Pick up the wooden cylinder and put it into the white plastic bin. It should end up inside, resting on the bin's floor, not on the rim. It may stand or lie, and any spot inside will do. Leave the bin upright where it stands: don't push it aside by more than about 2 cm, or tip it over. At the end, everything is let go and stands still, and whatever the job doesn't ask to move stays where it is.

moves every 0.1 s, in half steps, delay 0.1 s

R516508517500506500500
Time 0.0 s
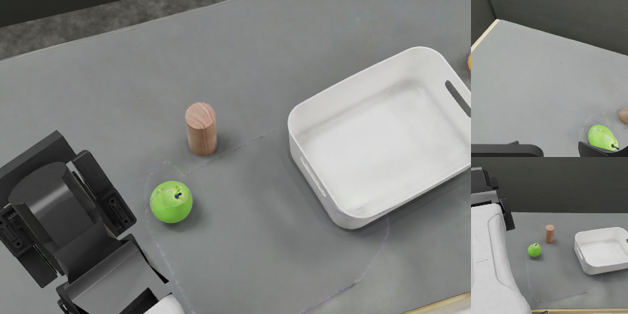C566 R450688312458569558581501558074

R532514534500512500500
R560530566500522500500
R577548585498528499500
R584570596496532499500
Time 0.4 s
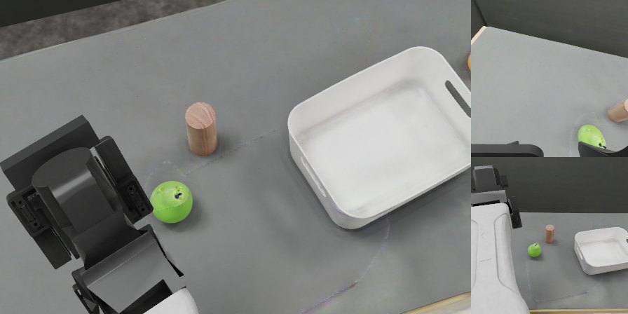C566 R457688319462567564587501549074

R584588598492530498500
R580592595492528498500
R580588597494528500500
R575582593498528501500
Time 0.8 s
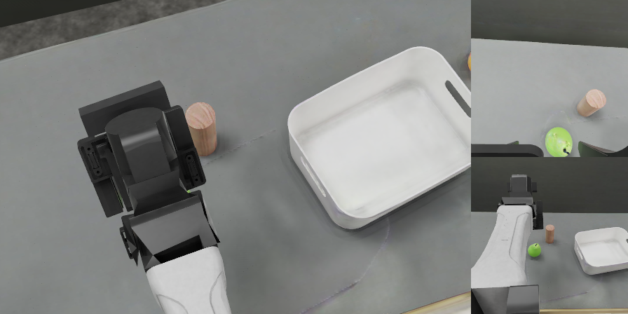C566 R473697335477568569595502530074

R571580590498528501500
R558574573498524501500
R550568563498522501500
R538554547498518499500
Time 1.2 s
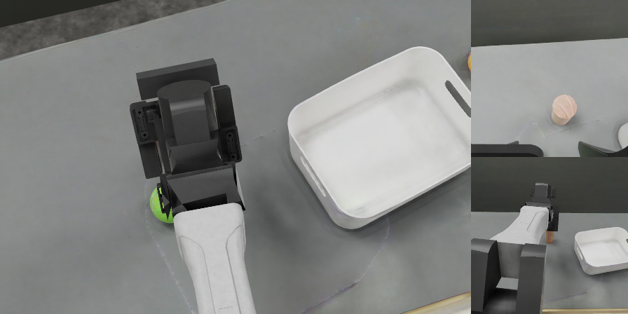C566 R484707349487569572599502515074

R529542536500514500500
R518532522498510499500
R511524512498506499500
R507522506
